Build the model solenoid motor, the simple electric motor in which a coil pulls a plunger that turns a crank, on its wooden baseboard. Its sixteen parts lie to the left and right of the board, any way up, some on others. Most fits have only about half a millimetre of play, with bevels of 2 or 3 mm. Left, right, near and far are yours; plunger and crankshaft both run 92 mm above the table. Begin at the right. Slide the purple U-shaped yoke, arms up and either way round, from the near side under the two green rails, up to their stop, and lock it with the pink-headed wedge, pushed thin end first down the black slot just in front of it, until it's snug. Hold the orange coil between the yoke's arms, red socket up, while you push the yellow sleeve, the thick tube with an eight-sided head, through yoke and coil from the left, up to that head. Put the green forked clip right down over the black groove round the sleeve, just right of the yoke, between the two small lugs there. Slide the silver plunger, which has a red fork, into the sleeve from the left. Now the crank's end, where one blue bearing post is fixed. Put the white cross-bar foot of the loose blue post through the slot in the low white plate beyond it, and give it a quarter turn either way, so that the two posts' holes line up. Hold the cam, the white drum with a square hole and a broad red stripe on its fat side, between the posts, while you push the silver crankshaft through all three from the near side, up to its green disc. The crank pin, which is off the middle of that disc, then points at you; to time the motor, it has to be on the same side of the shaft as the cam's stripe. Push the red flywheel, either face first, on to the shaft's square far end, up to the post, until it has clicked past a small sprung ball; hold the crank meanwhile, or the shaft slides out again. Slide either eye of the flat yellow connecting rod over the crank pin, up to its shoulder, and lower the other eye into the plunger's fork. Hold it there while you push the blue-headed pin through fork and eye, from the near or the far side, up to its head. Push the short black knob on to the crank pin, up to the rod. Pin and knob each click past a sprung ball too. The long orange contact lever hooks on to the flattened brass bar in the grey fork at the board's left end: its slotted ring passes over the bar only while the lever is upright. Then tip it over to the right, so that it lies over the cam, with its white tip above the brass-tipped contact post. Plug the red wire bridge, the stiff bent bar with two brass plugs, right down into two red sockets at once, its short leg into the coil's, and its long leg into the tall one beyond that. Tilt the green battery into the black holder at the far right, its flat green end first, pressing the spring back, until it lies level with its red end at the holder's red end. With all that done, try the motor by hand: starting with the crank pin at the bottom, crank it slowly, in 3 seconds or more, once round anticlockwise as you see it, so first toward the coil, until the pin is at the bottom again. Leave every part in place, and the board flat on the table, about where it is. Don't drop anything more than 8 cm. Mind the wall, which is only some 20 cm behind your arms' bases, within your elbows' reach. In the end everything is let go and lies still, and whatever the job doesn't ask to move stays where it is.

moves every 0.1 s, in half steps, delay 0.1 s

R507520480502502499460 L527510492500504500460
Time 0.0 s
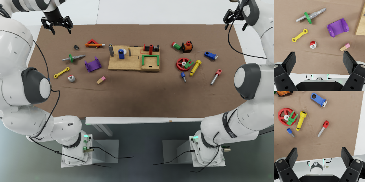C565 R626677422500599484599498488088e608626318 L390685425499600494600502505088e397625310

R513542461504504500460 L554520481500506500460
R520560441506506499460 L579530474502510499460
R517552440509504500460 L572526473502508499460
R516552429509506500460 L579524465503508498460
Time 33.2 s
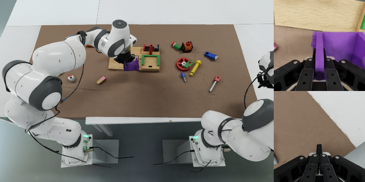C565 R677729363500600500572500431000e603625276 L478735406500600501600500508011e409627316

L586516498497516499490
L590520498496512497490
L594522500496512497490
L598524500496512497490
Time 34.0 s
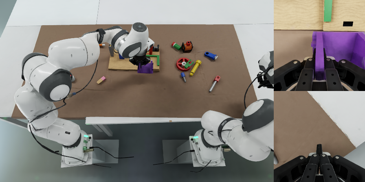C565 R677729363500600500572500431000e603625276 L501738404500600501600500497011e416633328

L547540510
L535540510
L529536511
L525532509
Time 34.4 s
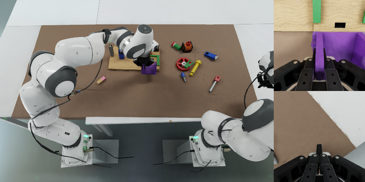C565 R677729363500600500572500431000e603625276 L506742404499600500600501497011e418636332

L524530510
L521530509
L519532510
L519530510
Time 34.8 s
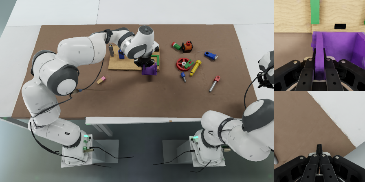C565 R677729363500600500572500431000e603625276 L507744405499600499600501497011e419637334

L519524510
L519520510
L518516508
L518514508
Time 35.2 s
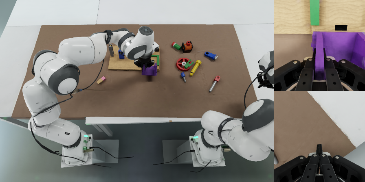C565 R677729363500600500572500431000e603625276 L507746405499600499600501497011e419638335

L518514508
L517512506
L512510505
L506506503
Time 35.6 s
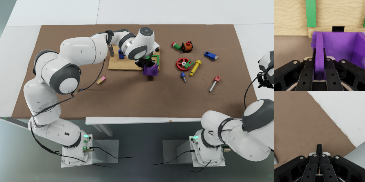C565 R677729363500600500572500431000e603625276 L509747405500600500600500497011e420639336

hold
hold
L497496499
L497496499
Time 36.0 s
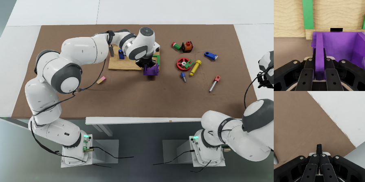C565 R677729363500600500572500431000e603625276 L509748406501600499600499497011e421640337

L496496497
L496496497
L496496497
L496498497
L496498497
L496498497
L496498497
L496498497
L496498497
L496498497
L496498497
L496498497
L496498497
L496502497
L495508496498500501490
L495508496
L495508496
L495508496
L496508497
L496506497
L497504499
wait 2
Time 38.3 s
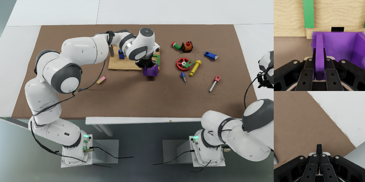C565 R677729363500600500572500431000e603625276 L509749406500600499600500497011e421640337

hold
L501502506
L500502509
L501502513
L501502518
L503502517
L503502514
L507502512
L508500510
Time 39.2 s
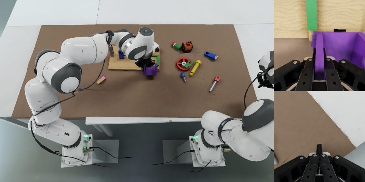C565 R677729363500600500572500431000e603625276 L508749407500600499600500497011e421640337

L509500509
L509500509
L509502509
L509502509
L508504507
L506504503
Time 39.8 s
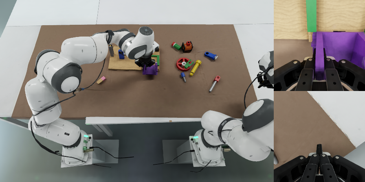C565 R677729363500600500572500431000e603625276 L508748407500600499600500498011e421640338

L504502500
L503500498
L503500496
L503500496
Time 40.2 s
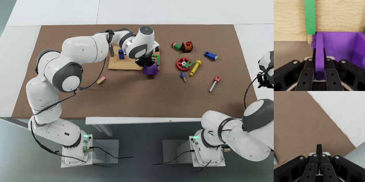C565 R677729363500600500572500431000e603625276 L509749408500600499600500497011e421641339

L503500496
L503500496
hold
hold
hold
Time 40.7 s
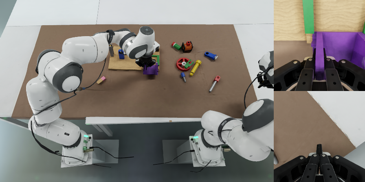C565 R677729363500600500572500431000e603625276 L509749408500600499600500496011e421641339

hold
L501502502
L500502504498502501490
L502502508
L504504511
L504504516500500500490
L504504520504500500490
L505504522
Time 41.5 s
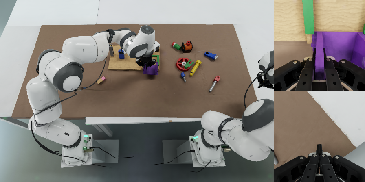C565 R677729363500600500572500431000e603625276 L509749408499600498600500495011e421641339

L507504526508500498490
L508502530514498497490
L508502535512498498490
L510502538510496497490
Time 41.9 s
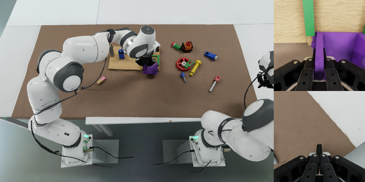C565 R677729363500600500572500431000e603625276 L509749409498600500600502494011e422642339

L510502538509496495490
L512500542503494494490
L512500542499494494490
L512500534495496496490
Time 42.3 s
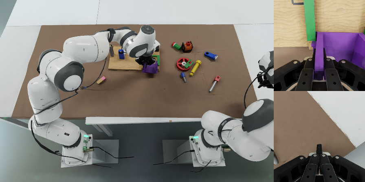C565 R677729363500600500572500431000e603625276 L509749412498600501600502494011e422642340

L511500528498498497490
L511500524503498496490
L510500526509498495490
L510500531515498494490
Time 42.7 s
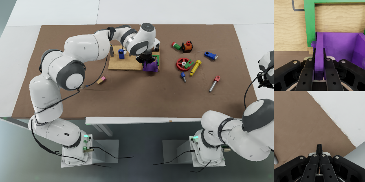C565 R677729363500600500572500431000e603625276 L509749415498600500600502495011e422644342

L512500537513498495490
L512500542510498494490
L512500542510498494490
L511500549504498495490
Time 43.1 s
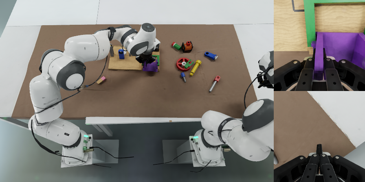C565 R677729363500600500572500431000e603625276 L509749415498600501600502495011e423644342

L511500553500498496490
L512500555499498494490
L513502559501498493490
L511502560505498493490
L500500500500500500490
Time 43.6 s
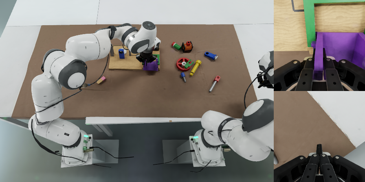C565 R677729363500600500572500431000e603625276 L510749417497600499600503495011e423646344

L500500500
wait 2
L498496501507498496490
L497492502512494493490
L495488503519492494490
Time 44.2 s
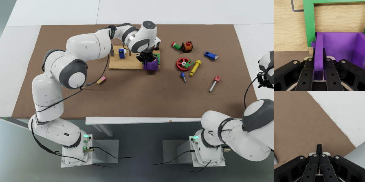C565 R677729363500600500572500431000e603625276 L510749417497600499600503496011e424646344

L494484506526488493490
L494484510524488494490
L493484513519490494490
L493482513507496496490
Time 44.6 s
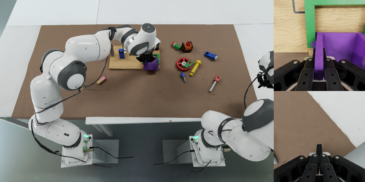C565 R677729363500600500572500431000e603625276 L510749418499600505600501498011e423644342

L493482516498500497490
L493482520492502498490
L494482522486506496490
L495484524494504497490
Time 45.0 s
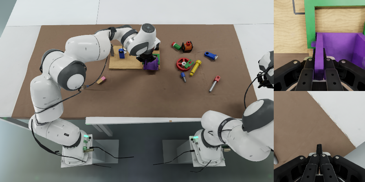C565 R677729363500600500572500431000e603625276 L510749418499600505600501497011e423644342

L495484524503502496490
L495484524513498495490
L495484524519494494490
L495486524519492494490
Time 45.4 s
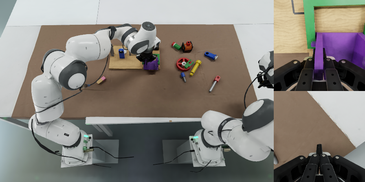C565 R677729363500600500572500431000e603625276 L510749418498600503600502496011e424645343

L496486525518488495490
L496486530509492495490
L496488525500496496490
L497490523494500497490
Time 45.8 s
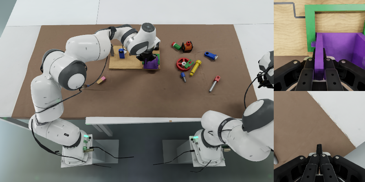C565 R677729363500600500572500431000e603625276 L510749420499600506600501498011e424645343

L496490525489502497490
L498492524492500498490
L498492522495496496490
L498492522500496496490
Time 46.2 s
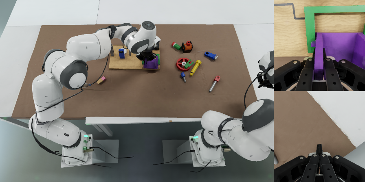C565 R677729363500600500572500431000e603625276 L510749421498600503600502497011e424646344

L498492522502496495490
L498492522502496495490
L498492522502496495490
L498492522502496495490
L498492522502496495490
L498492522502496495490
L498492522502496495490
L501494518497496495490
L504496516495496496490
L507498512493498495490
L508500510491498496490
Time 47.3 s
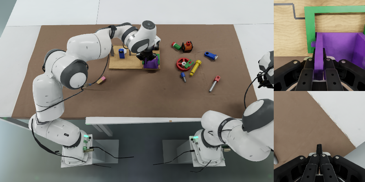C565 R677729363500600500572500431000e603625276 L510749421498600502600502497011e424647344

L507500517497498495490
L505500522504498495490
L505500525506500494490
L506500531510500494490
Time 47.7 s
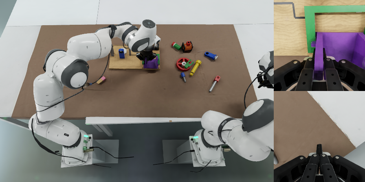C565 R677729363500600500572500431000e603625276 L510749421498600501600502498011e424647345

L506500536515500494490
L506500540511500496490
L506500536505500497490
L505500529
L505500529497500499490
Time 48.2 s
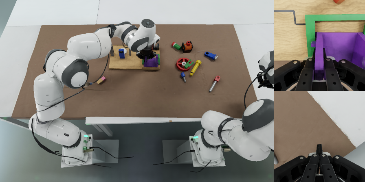C565 R677729363500600500572500431000e603625276 L510749424500600503600500498011e425648346

L505500525493500499490
L504500519493500499490
L504500516497502499490
L503500514502502499490
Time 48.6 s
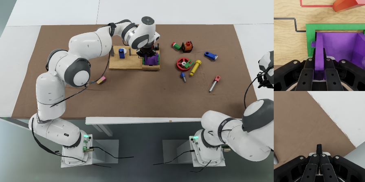C565 R677729363500600500572500431000e603625276 L510749428500600502600500498011e425650348

L505500509506500499490
L505500504512500498490
L505500509511500499490
L502498512508500498490
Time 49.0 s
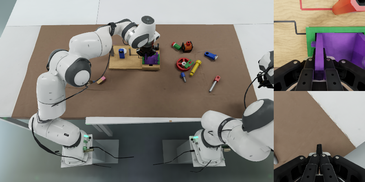C565 R677729363500600500572500431000e603625276 L510749429500600502600500498011e426651348

L500500500500500500490
hold
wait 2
L500500500500500500518
L500500500500500500518
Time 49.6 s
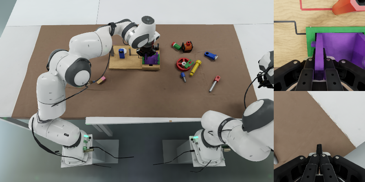C565 R677729363500600500572500431000e603625276 L510749429499600503600501498011e426651348

L500500500500500500518
L502500499500500500508
hold
L503502496
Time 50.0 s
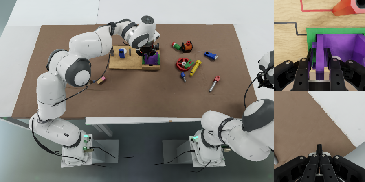C565 R677729363500600500572500431000e603625276 L510749429499600503600501498029e426651348

hold
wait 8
L499478498
L501456497
L500420496
